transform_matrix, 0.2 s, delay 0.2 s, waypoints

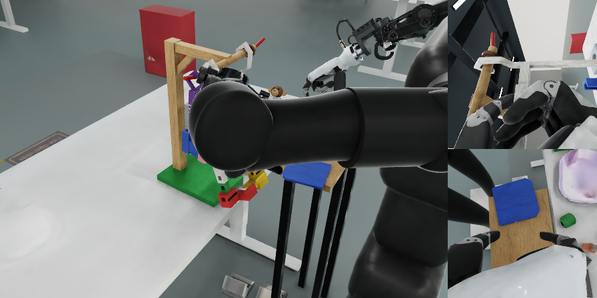R 339 -288 155, -8 52 -85, 99 -7 -14, 52, tips -3 91 204, -5 167 212, -16 119 142, -33 122 143, -50 129 144. L 440 19 293, 60 -77 21, 22 -10 -97, 18, tips 40 112 198, 44 155 201, 41 120 137, 59 124 134, 77 131 132. Camera -9 727 686, 46 -70 -55, -83 -55 1
right matrix: 0.133 0.988 -0.080 0.339 0.849 -0.072 0.523 -0.288 0.511 -0.137 -0.849 0.155; gripper: 0.052; thumb: -0.003 0.091 0.204; index: -0.005 0.167 0.212; middle: -0.016 0.119 0.142; ring: -0.033 0.122 0.143; little: -0.050 0.129 0.144
left matrix: -0.770 0.219 0.599 0.440 -0.628 -0.097 -0.772 0.019 -0.111 -0.971 0.212 0.293; gripper: 0.018; thumb: 0.040 0.112 0.198; index: 0.044 0.155 0.201; middle: 0.041 0.120 0.137; ring: 0.059 0.124 0.134; little: 0.077 0.131 0.132

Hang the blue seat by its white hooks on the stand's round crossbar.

right matrix: 0.134 0.988 -0.081 0.339 0.849 -0.073 0.523 -0.288 0.511 -0.139 -0.848 0.156; thumb: -0.003 0.090 0.204; index: -0.005 0.166 0.212
left matrix: -0.770 0.207 0.604 0.439 -0.630 -0.098 -0.770 0.019 -0.100 -0.973 0.206 0.291; gripper: 0.050; thumb: 0.040 0.101 0.200; index: 0.044 0.164 0.204
